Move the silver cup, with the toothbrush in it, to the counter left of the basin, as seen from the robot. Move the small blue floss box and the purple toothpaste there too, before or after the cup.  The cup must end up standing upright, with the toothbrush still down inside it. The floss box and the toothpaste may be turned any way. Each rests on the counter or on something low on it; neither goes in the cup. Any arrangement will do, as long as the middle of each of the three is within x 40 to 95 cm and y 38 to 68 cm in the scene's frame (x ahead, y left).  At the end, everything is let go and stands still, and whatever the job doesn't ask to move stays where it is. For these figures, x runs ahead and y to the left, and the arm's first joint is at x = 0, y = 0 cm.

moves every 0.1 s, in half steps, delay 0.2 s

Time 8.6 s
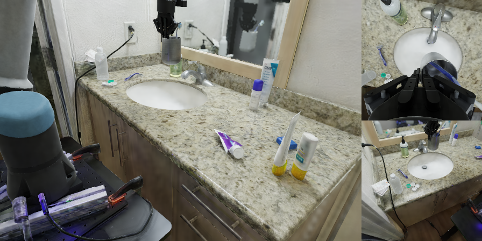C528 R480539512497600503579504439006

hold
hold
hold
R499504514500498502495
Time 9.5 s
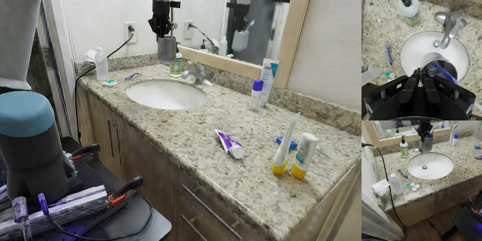C528 R477542523496600503584505446006

R424586662500470500495
R420588641498474500495
R428578607498478500495
R451552566500486500495
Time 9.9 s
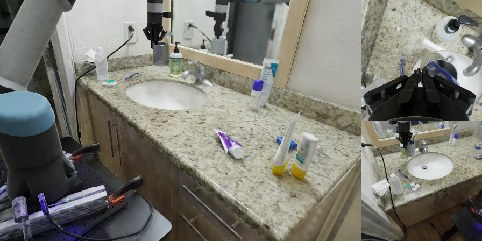C528 R464557556496600502593505463006

R477526529500494500495
R493508507
hold
hold
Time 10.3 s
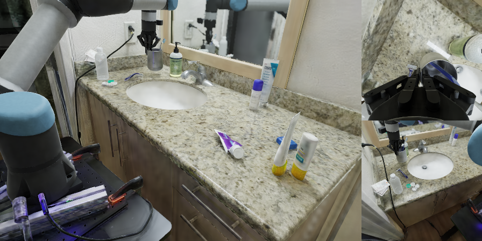C528 R458564564496600502595505469006

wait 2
R502506512
R504510522
R505510526
R502514522
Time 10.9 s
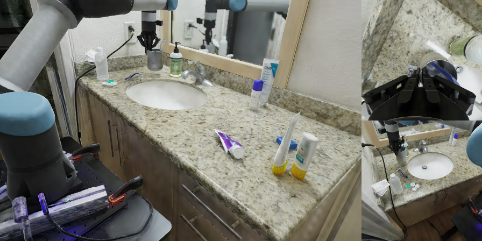C528 R459565566496600502595505469006

R502520522
R503520518
R502522510
R500526502
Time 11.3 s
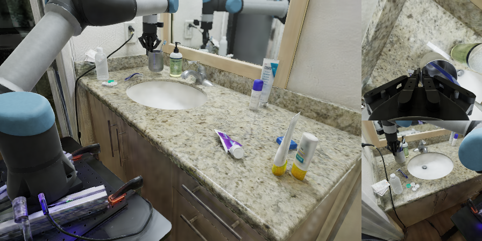C528 R459568570496600502595505469006

R500524500
R500518500
R500508500500500500523
R500506500500500500523
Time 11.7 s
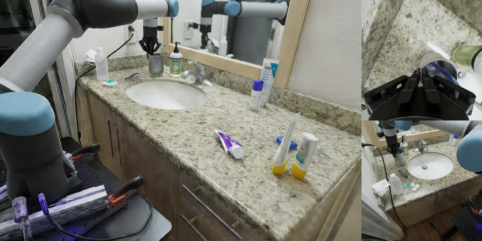C528 R459571571496600502595505469006

R500504498500500500523
R500502498500500500512
hold
R500494500
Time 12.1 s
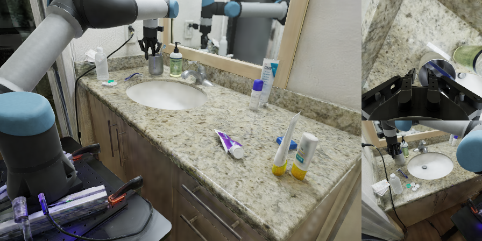C528 R459573570495600502595505469028

R500496500
R500496500
hold
R500496500
hold
R500486500
R500474500
R500464500
R500464500
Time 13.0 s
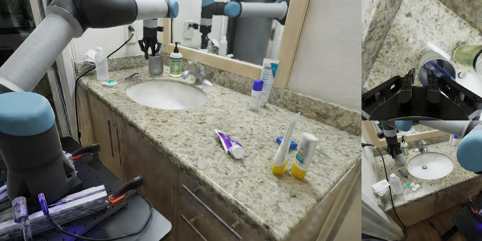C528 R459571570496600502595505469028

R500464502
R500476502
R500478498
R499482492
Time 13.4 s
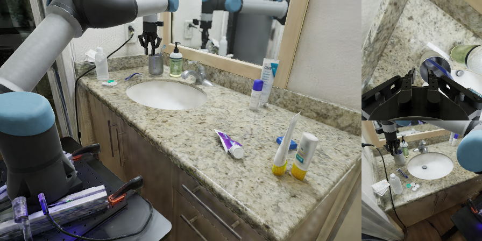C528 R459564571496600502595505469028

R499480492
R497482486500500500540
R498484478500500500540
R498484476500500500540
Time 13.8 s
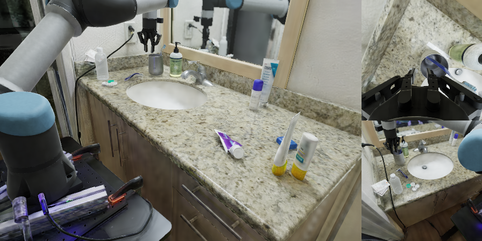C528 R459561569496600502595505469029

R498484478500500500534
R498484476500500500521
R498484478500500500508
R500484476
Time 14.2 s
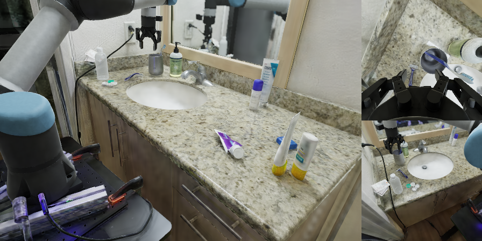C528 R457558565496600502595505469075

R500482476
R500484476
R500484478
R498484476
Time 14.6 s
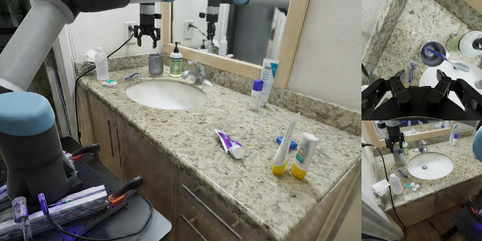C528 R457556561496600502595505469075

R500486478
R502492487
R503498495
hold
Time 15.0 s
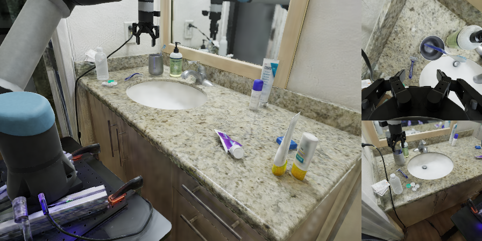C528 R456553557496600502595505469075

hold
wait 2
R536490477498506500500
R617466417496518501500
R709438331492532501500
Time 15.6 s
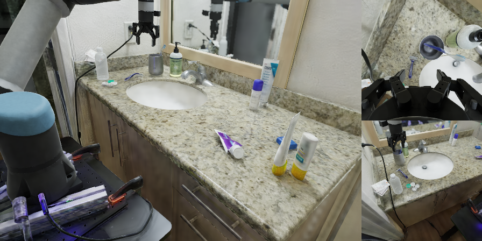C528 R457552556496600502595505469075

R662452362494526501500
R668446320492530501500
R664446287492534501500
R642454309492530501500
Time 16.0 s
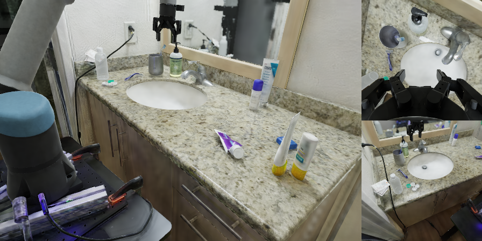C528 R486544532495600499589504454075

R595466340494526501500
R555480390496518503500
R546486408498514502500
R512498477
